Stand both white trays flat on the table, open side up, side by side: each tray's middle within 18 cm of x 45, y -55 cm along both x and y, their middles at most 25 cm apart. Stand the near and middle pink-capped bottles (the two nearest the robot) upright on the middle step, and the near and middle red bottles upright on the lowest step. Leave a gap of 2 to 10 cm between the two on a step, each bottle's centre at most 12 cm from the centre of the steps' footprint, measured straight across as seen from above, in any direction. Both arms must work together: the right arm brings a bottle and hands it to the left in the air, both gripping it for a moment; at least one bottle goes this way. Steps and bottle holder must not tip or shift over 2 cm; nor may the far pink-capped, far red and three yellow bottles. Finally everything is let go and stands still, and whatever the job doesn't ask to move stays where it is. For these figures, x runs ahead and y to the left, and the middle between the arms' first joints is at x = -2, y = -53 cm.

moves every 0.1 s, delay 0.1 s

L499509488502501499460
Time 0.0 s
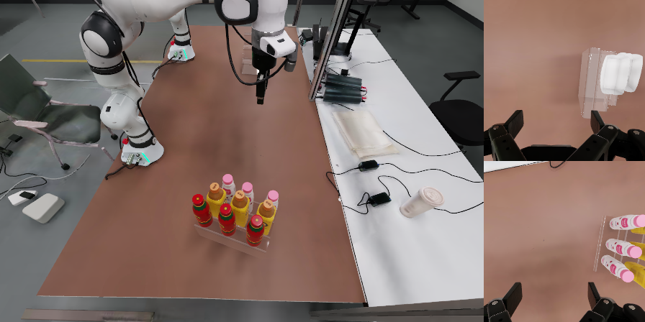C554 R521619408503600499482499402085e405571430 L535622688502600505496505400085e416570694

L499517476504501498460
L498521471505501498460
L496525467507501498470
L495525467509501497486
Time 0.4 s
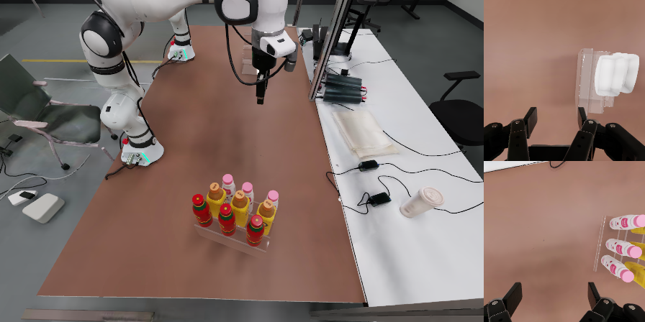C554 R521619408503600499482499402085e405571430 L535626681503600506494506400049e416570693

L495525467509501496495
L495518477508500496500
L495518478508500496500
L495519477508500496500
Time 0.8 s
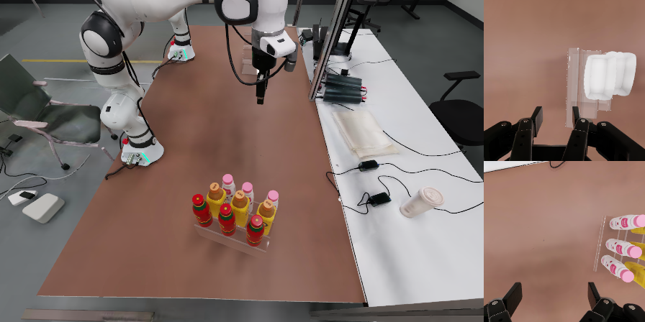C554 R521619408503600499482499402085e405571430 L535634670504599512492512401040e416570690

L495522472508500496500
L496517478507500496500
L497519476507500496500
L499520475508500496500
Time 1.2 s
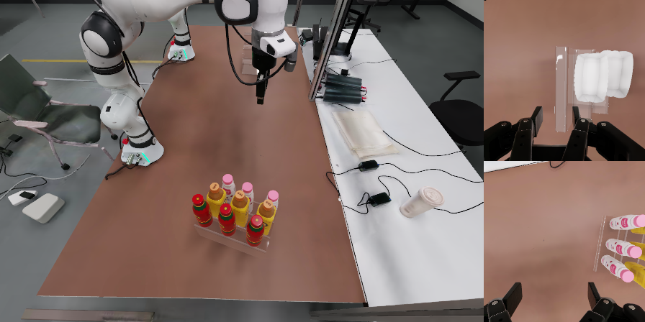C554 R521619408503600499482499402085e405571430 L533641661506598517490518402040e415571687

L500524471509501495500
L501520476507500496500
L502521474507500496500
L502522473507500496500
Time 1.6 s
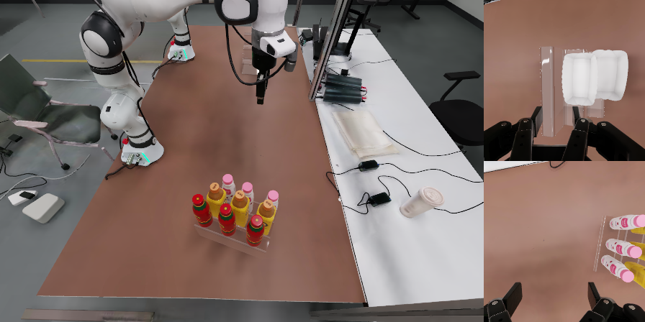C554 R521619408503600499482499402085e405571430 L532647652509597523489524403040e417572684

L503524470508501495500
L503518476507501495500
L502519473507501495500
L503520472507501495500
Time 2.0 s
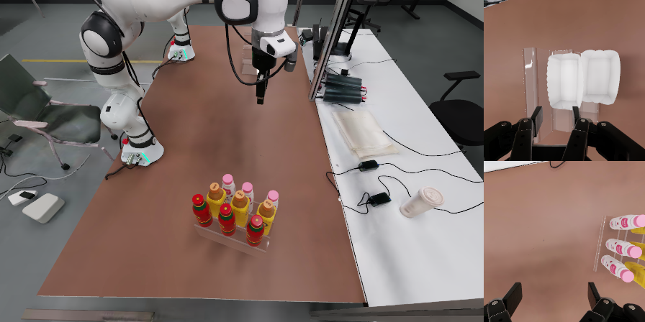C554 R521619408503600499482499402085e405571430 L531654643511595528488529405040e419574681

L503522468508501495500
L504517474506500495500
L505518471506500495500
L508518470507500495500
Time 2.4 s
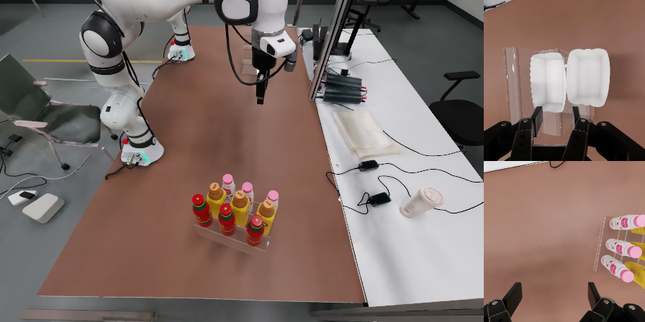C554 R521619408503600499482499402085e405571430 L530661634514593533486535407040e422576677

L508520466508501495500
L508516472506500496500
L507518470507500496500
L507519471507500496500
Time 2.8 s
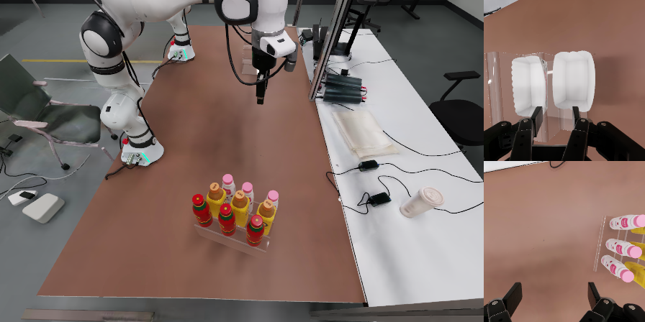C554 R521619408503600499482499402085e405571430 L530668625517591537485540410040e426580671

L507521468508500495500
L507516474507500496500
L509522480508500496500
L512527486508500495500
